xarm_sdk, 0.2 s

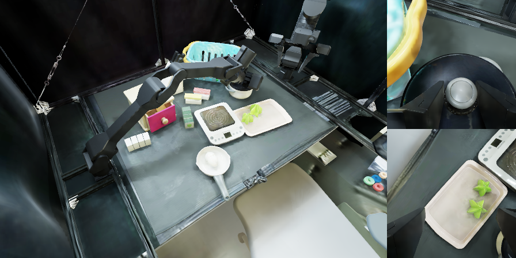R -133 -226 241, -24 42 -87, 87 50 0, 66. L 46 -210 87, 32 -73 -61, -91 -41 1, 28. Camera -474 402 683, 52 -35 -78, -56 -83 0
right.set_servo_cartesian([-133.4, -226.0, 241.1, -180.0, -29.2, 119.9])
right.set_gripper_position(656)
left.set_servo_cartesian([46.4, -209.8, 87.3, 179.2, -52.4, -65.3])
left.set_gripper_position(273)

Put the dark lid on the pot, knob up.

right.set_gripper_position(664)
left.set_servo_cartesian([47.0, -209.2, 86.4, 179.8, -52.2, -65.7])
left.set_gripper_position(438)
